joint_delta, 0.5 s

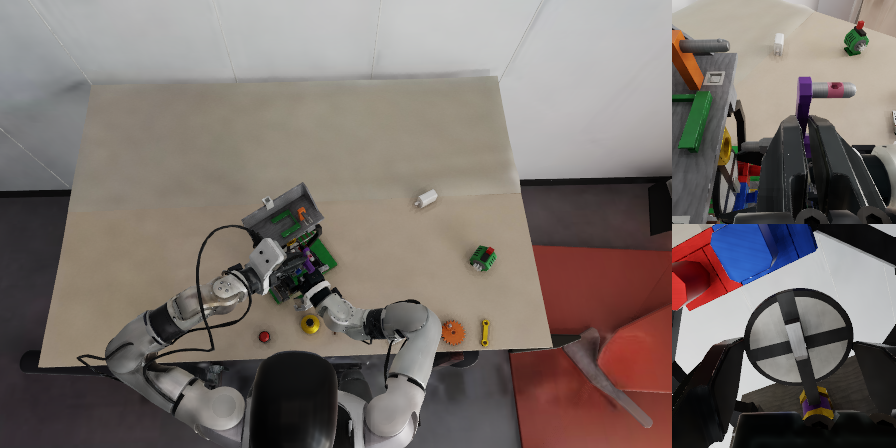R joints -79 -36 109 -9 -86 50 30, 340 63 144, 79 61 -3, -55 73 40, 63. L joints -81 80 -52 -30 -107 35 8, 303 31 242, 56 -72 -41, -79 -62 2, 6. Camera 26 -43 1092, 38 1 -92, 4 -100 1

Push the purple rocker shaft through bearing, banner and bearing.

R500500500500500500500459 L510492496527528499470494
